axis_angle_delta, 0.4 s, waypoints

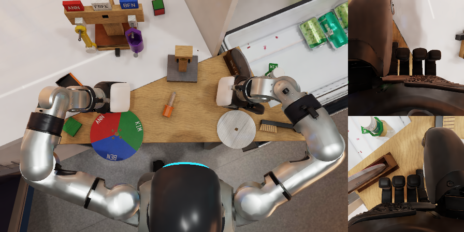R 256 -189 32, -44 -36 -82, 28 81 -51, 53, tips -66 65 189, -70 136 195, -56 85 122, -74 95 116, -93 101 109. L 270 237 27, 1 37 -93, -7 93 37, 52, tips -25 -59 199, -26 -132 205, -29 -83 134, -49 -87 131, -70 -93 128. Camera 81 27 878, 18 0 -98, -1 -100 0

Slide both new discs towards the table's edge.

right position: -1.9 0.0 -0.2; rotation: -0.12 0.82 0.56 2.0; gripper: 5.8; thumb: 0.0 0.0 0.0; index: 0.0 0.0 0.0
left position: 0.0 0.0 0.0; gripper: 6.0; thumb: 0.0 -0.1 0.0; index: 0.0 0.1 0.0
